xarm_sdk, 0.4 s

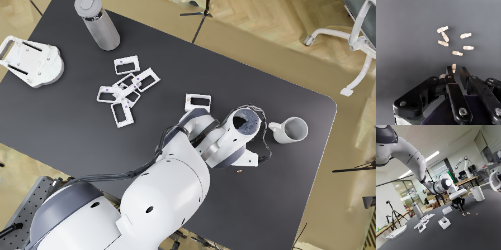R 586 -230 21, 1 -1 -100, -42 91 -1, 19. Camera 400 -163 964, 18 9 -98, 47 -88 0
arm.set_servo_cartesian([585.6, -229.9, 21.4, -179.5, 0.2, -155.0])
arm.set_gripper_position(186)

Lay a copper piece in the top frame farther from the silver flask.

arm.set_servo_cartesian([587.1, -230.6, 19.5, -179.9, 0.0, -155.5])
arm.set_gripper_position(193)
